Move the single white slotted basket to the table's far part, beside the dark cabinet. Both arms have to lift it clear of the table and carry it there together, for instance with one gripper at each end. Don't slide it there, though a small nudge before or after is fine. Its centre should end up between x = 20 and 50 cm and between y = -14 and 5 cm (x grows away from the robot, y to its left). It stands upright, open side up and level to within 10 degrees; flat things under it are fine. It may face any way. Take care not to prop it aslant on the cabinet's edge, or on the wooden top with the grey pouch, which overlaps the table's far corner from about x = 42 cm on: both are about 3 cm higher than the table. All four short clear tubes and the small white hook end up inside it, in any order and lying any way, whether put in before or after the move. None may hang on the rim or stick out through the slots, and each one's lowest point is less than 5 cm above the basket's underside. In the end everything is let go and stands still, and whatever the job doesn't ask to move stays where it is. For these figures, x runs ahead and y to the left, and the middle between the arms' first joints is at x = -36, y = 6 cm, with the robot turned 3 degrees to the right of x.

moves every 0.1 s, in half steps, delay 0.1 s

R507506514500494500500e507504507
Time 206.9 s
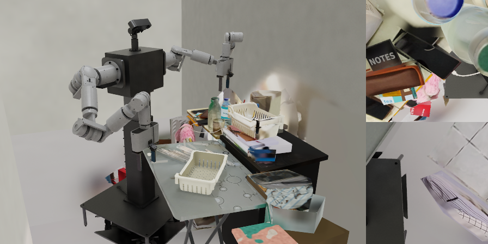C520 R461691614501600501446502416094e408652614 L569647796499600500446499416094e575607848

R526524560501480502500e527514525 L499498503
R544540610502464503500e548522545 L499498503
R554546650502448503500e563526564
R554544674501440502500e570524578
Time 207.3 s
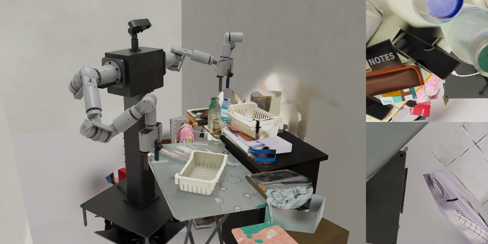C520 R468698635498600502469502405094e416655622 L569647796499600500446499416094e575607848

R546534677499438498500e567518580
R533524662498442497500e559512576
R520514629499454496500e545506562
R510506583499472496500e527504540
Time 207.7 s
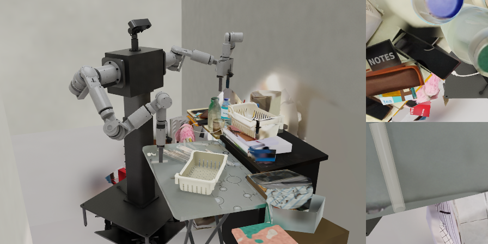C520 R475704668498600501511501401094e427657635 L569647796499600500446499416094e575607848

R505502533499490498500e512502518
R503500508
R502500503
R501500504
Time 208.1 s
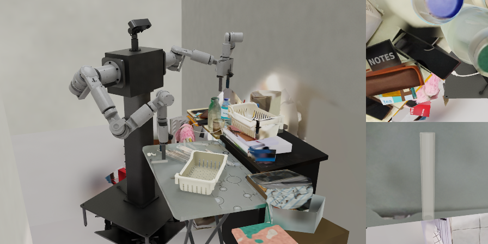C520 R476704672500600500515500401094e429658638 L569647796499600500446499416094e575607848

R501500504
R502500503
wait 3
R496512501500500500495
R490522500500500500495
R489526498500498500493
R489526498502498499493e483500478
R490524500502500499493e484496477
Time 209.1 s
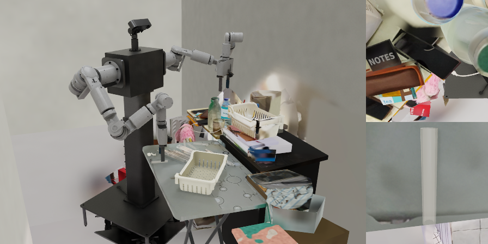C520 R474709672500600500516500401086e426659637 L569647796499600500446499416094e575607848

R493524497500500500493
R499522498498500501493
R500518500500500500493
R500512500500500500493
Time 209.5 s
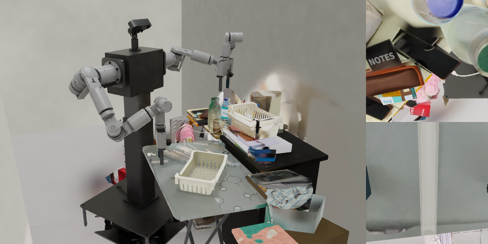C520 R474713672500600500516500401076e424660635 L569647796499600500446499416094e575607848

R500510500500500500493
R500508500500500500493e499494491
R500504500500500500493e502492492
R500500500500500500493
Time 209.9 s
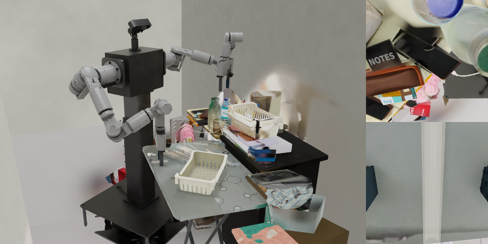C520 R473715672500600500517500401067e423660634 L569647796499600500446499416094e575607848

R500500500500500500493
R500500500500500500493
R500500500500500500493
R500500500500500500493
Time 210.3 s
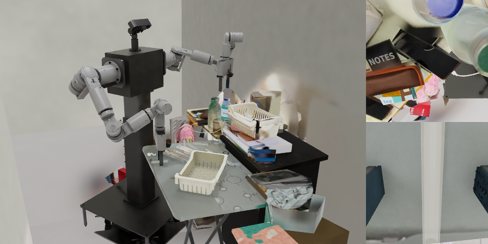C520 R473715672500600500517500401058e423660634 L569647796499600500446499416094e575607848

R500500500500500500493
R500500500500500500493
R500500500500500500493
R500500500500500500493
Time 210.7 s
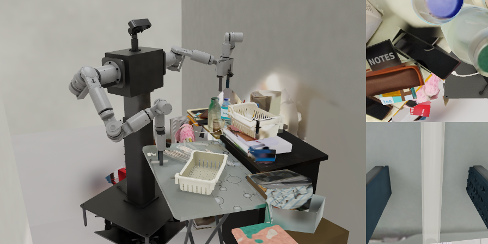C520 R473715672500600500517500401048e423660634 L569647796499600500446499416094e575607848

R500500500500500500493
R500500500500500500493
R500500500500500500493
R500500500500500500493
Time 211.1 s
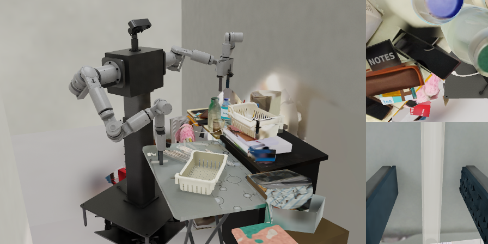C520 R473715672500600500517500401039e423660634 L569647796499600500446499416094e575607848

R500500500500500500493
R500500500500500500493
R500500500500500500493
R500500500500500500493
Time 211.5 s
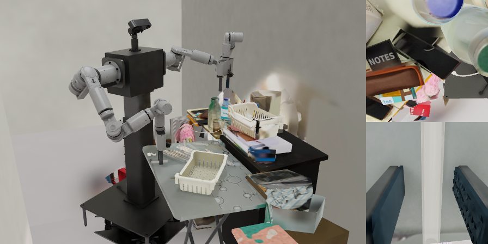C520 R473715672500600500517500401030e423660634 L569647796499600500446499416094e575607848

R500500500500500500493
R500500500500500500493
R500500500500500500493
R500500500500500500493
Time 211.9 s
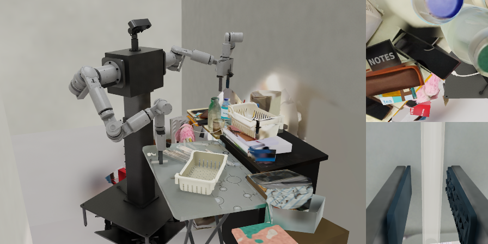C520 R473715672500600500517500401020e423660634 L569647796499600500446499416094e575607848

R500500500500500500493
R500500500500500500493
R500500500500500500494
R500500500500500500495
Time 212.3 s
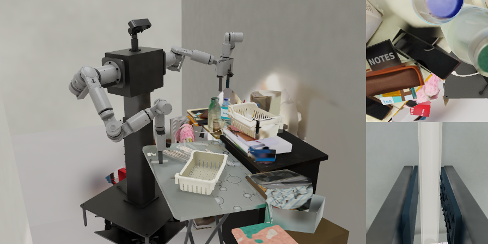C520 R473715672500600500517500401012e423660634 L569647796499600500446499416094e575607848

R500500500500500500495
R500500500500500500495
R500500500500500500495
R500488500500500500507
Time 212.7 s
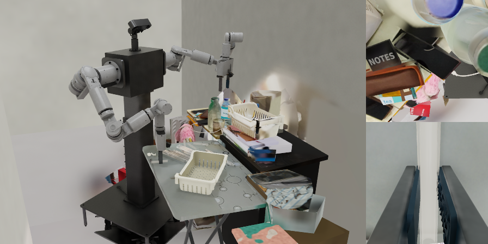C520 R473715672500600500517500401010e424659634 L569647796499600500446499416094e575607848

R500478500
R500474500
R498474501
R497472499
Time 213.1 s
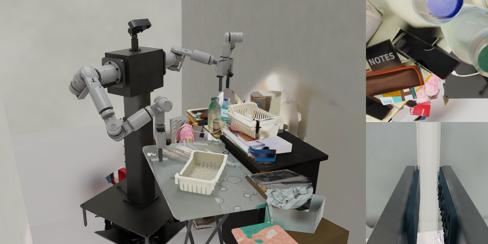C520 R473710671500600500516500401011e425657633 L569647796499600500446499416094e575607848

R497476499e511476485
R498476501e512474482
R498474501
R499474498
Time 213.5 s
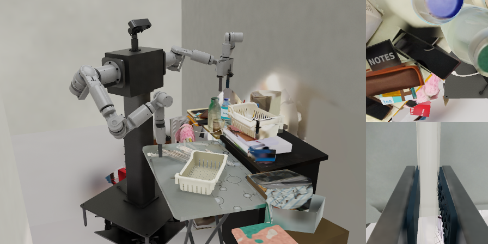C520 R472705672500600500516500401011e428654631 L569647796499600500446499416094e575607848

R497476499
R500488500e507482488
Re504486488
hold
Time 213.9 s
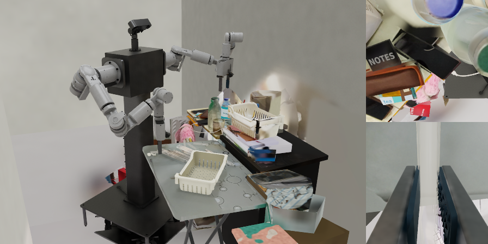C520 R472701672500600500516500401011e429651630 L569647796499600500446499416094e575607848

hold
hold
R514498495501508497500e502498499
R555492482503530491500e507496503
R604486460506558484500e513492505
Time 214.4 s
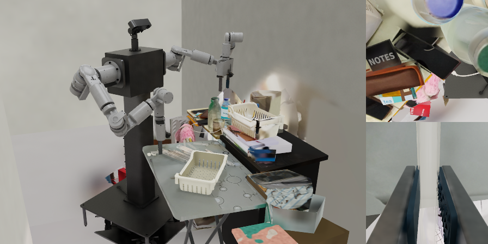C520 R477701670503600501506501400011e430650630 L569647796499600500446499416094e575607848

R637478431510582479500e519486506
R651474399510596476500e522484507
R647474371512604475500e524482507
R626478355514604478500e524482507
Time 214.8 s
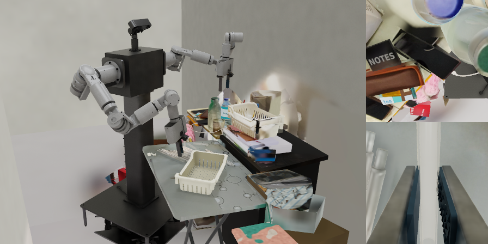C520 R509696649522598500440513421011e434647631 L569647796499600500446499416094e575607848

R596488347515600483500e524478507
R565498358513590487500e521480505
R538510382512574492500e518484505
R521510413510554493500e512488504
